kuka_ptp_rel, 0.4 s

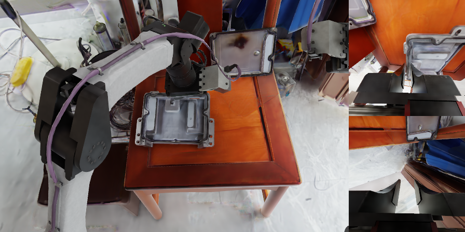R joints -8 89 81 -54 -21 -95, 385 -309 199, 48 28 -83, 87 -4 49, 41. L joints -32 127 106 -57 3 63, 407 54 61, 15 -15 -98, -98 7 -16, 14. Camera -21 -5 691, 49 10 -86, 0 -99 -11

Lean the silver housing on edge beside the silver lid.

R: GRIP(41.8)
L: PTP_REL {A1 -0.10, A2 -6.95, A3 -11.80, A4 14.20, A5 -4.65, A6 3.07}
L: GRIP(0.0)
